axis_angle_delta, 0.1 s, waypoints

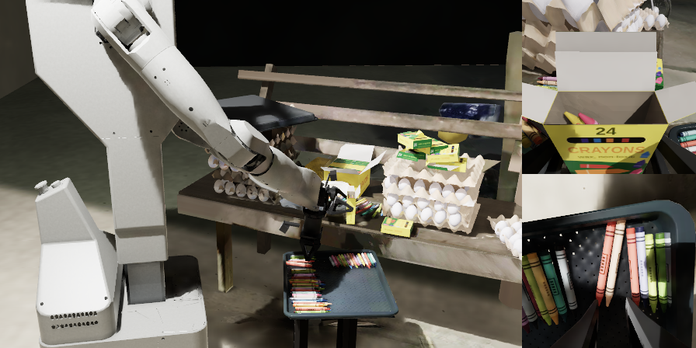R 531 -102 -46, -12 -3 -99, 34 94 -7, 25. L 717 51 57, 93 -28 -26, -29 -96 0, 71. Base. Camera 91 -1737 856, 16 93 -34, 99 -17 0

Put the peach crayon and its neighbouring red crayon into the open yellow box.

right position: 0.1 -0.3 -0.3; gripper: 2.6
left position: 0.0 0.0 0.0; rotation: 0.11 0.20 -0.97 0.7; gripper: 6.6
base: 0.0 0.0 0.0
